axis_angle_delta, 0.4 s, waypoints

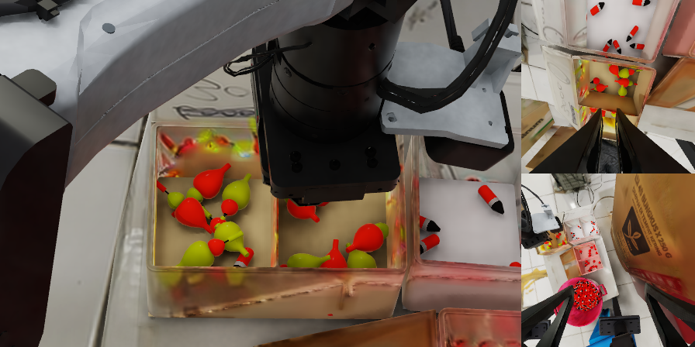R 279 -181 306, 45 -2 -89, -1 -100 1, 98. L 443 68 89, 14 5 -99, -91 -40 -15, 20. Camera 0 -3 703, 57 13 -81, 30 -95 6

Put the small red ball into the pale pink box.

right position: 0.0 0.0 0.0
left position: 2.7 -1.1 -2.1; rotation: 0.28 -0.70 0.65 10.0; gripper: 1.9
